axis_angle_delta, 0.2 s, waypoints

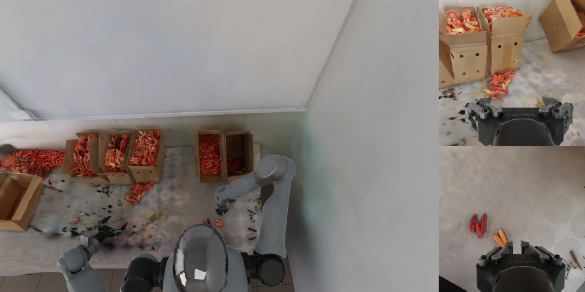R 333 -91 80, 0 0 -100, 54 -84 0, 16. L 302 467 192, 76 -31 -57, -38 -93 0, 102. Camera -84 -37 1446, 55 -4 -83, -6 -100 1

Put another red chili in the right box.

right position: -1.4 6.8 -0.9; rotation: 0.05 0.00 -1.00 8.0
left gripper: 10.2
